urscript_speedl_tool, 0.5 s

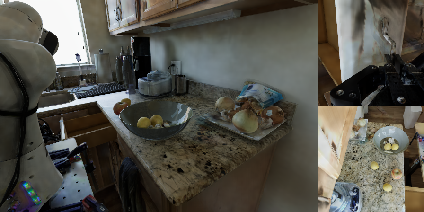R -607 468 756, 68 58 44, -48 82 -33, 11. Camera 348, -1 36 93, 100 3 0

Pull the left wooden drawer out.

speedl(in_tool([0.000, 0.001, -0.001, 0.00, 0.00, 0.00]), a=5)
rq_move(244)
